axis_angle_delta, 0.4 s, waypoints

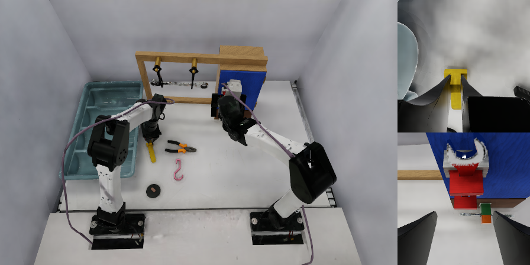R 425 -125 201, 93 -5 -36, -5 -100 -1, 77. L 362 216 29, 17 28 -95, 29 -93 -22, 14. Camera -167 10 942, 53 -2 -85, -2 -100 1

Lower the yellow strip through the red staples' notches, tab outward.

right rotation: -0.88 -0.24 0.41 0.1; gripper: 7.8
left position: 0.0 -1.0 6.2; rotation: -0.50 -0.52 -0.69 1.6; gripper: 0.0
